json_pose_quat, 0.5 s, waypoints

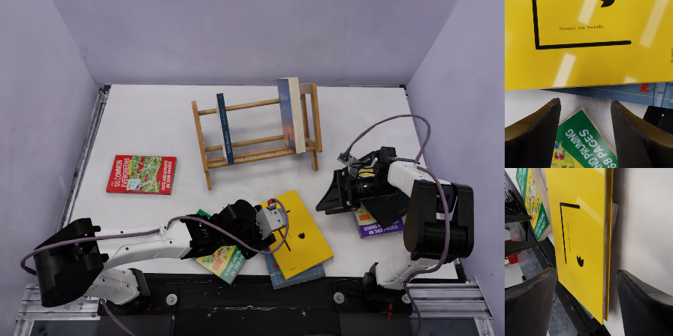R 232 -198 74, 9 83 -55, 22 -55 -80, 60. L 146 -18 75, 27 -69 -67, -94 -35 -1, 48. Camera -157 14 953, 51 -1 -86, -1 -100 0
{"right": {"position": [0.232, -0.198, 0.074], "rotation": [0.466, -0.876, -0.075, -0.094], "gripper": 0.060}, "left": {"position": [0.146, -0.018, 0.075], "rotation": [0.227, 0.750, -0.521, 0.337], "gripper": 0.048}}

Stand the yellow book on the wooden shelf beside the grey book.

{"right": {"position": [0.224, -0.188, 0.074], "rotation": [0.543, -0.834, -0.080, -0.053]}, "left": {"position": [0.143, -0.017, 0.044], "rotation": [0.220, 0.768, -0.495, 0.343], "gripper": 0.049}}
